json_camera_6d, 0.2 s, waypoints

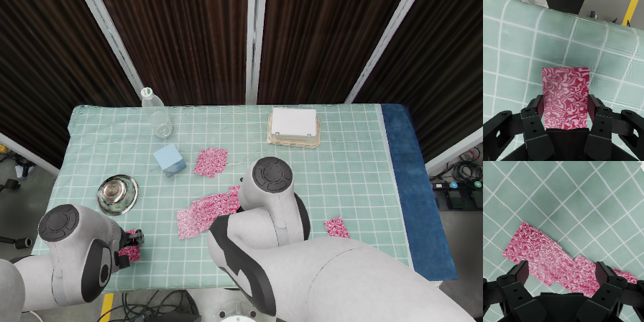R 21 131 801, -10 33 94, -69 66 -30, 82. L -320 236 813, 0 39 92, -96 25 -11, 53. Camera 892, 0 -39 -92
{"right": {"position": [0.021, 0.131, 0.801], "rotation": [0.718, 0.676, -0.165, -0.689, 0.658, -0.304], "gripper": 0.082}, "left": {"position": [-0.320, 0.236, 0.813], "rotation": [0.273, 0.886, -0.376, -0.962, 0.251, -0.107], "gripper": 0.053}}

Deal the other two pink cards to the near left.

{"right": {"position": [-0.009, 0.125, 0.803], "rotation": [0.746, 0.650, -0.147, -0.658, 0.683, -0.318], "gripper": 0.082}, "left": {"position": [-0.334, 0.242, 0.834], "rotation": [0.281, 0.880, -0.383, -0.960, 0.259, -0.108], "gripper": 0.034}}
